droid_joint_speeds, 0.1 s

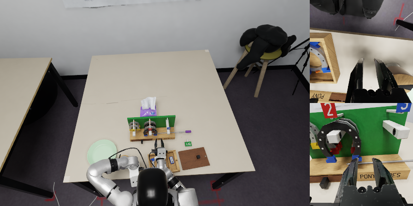R joints -19 -1 31 -3 8 6 -35, 355 -41 100, 100 -2 -1, -2 -100 -6, 24. L joints -101 70 -102 -34 4 -10 -69, 187 108 63, 1 -1 -100, -11 99 -1, 19. Camera -88 2 1150, 57 -3 -82, -7 -100 -1

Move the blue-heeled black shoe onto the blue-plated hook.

[-0.11, 0.06, 0.09, 0.18, 0.15, -0.26, -0.17, 0.72, 0.00, 0.00, 0.01, 0.00, 0.00, -0.01, -0.01, 0.76]
